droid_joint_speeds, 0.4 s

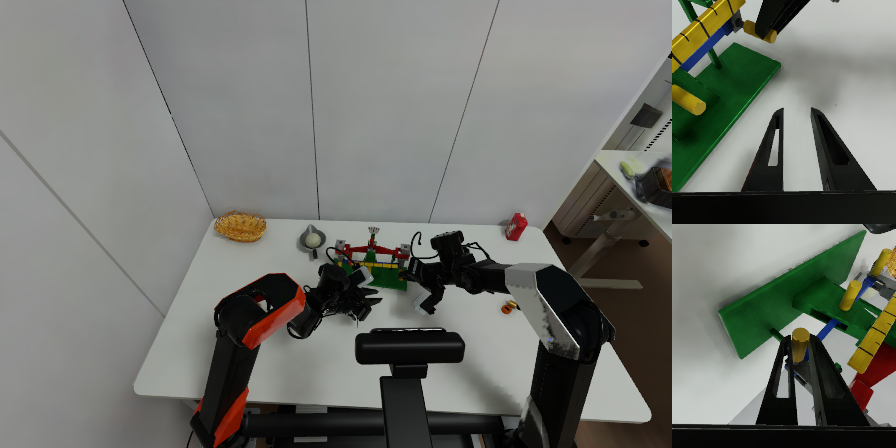R joints 26 113 -63 -1 26 -134, 370 -86 75, 37 64 -67, 5 71 71, 11. L joints -42 117 -39 -55 -24 8, 305 -7 63, 39 -83 -39, -90 -43 0, 21. Camera -125 74 773, 70 4 -71, 5 -100 -1

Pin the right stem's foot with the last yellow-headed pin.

[-0.03, 0.07, -0.12, 0.06, 0.02, -0.03, 1.00, 0.00, 0.00, 0.00, 0.00, 0.00, 0.00, 0.77]
